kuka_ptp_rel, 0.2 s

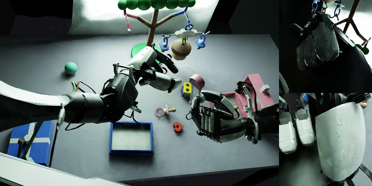R joints -60 -60 56 122 -60 13, 331 -47 166, 78 60 16, 57 -80 21, 9, tips 16 89 75, 15 53 79, 21 74 13, 40 72 5, 56 71 -7. L joints 42 -52 39 -44 -44 40, 379 18 201, -1 -100 -2, 99 -1 -11, 28, tips 26 -96 78, 27 -42 80, 20 -73 15, 36 -72 4, 53 -71 -8. Camera -5 209 702, 54 -14 -83, -9 -99 11

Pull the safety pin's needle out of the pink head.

R: PTP_REL {A1 -1.63, A2 0.17, A3 0.33, A4 -0.65, A5 -1.28, A6 -4.14}
R: GRIP(0.0)
L: PTP_REL {A1 -0.20, A2 -0.84, A3 4.58, A4 13.96, A5 3.24, A6 -7.89}
L: GRIP(24.1)
